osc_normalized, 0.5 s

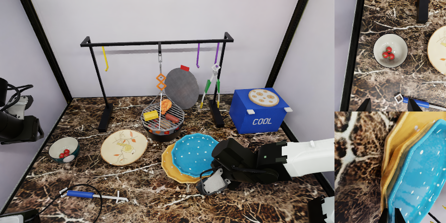R 196 -154 73, 55 26 -80, 61 52 59, 9. L 234 426 231, 50 4 -86, 9 -100 0, 43. Camera -173 13 659, 76 -1 -65, -2 -100 -2

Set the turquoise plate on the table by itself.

[-0.002, 0.001, -0.001, -0.007, -0.002, 0.001, 1.00, 0.000, 0.000, 0.000, 0.000, 0.000, 0.000, 0.06]
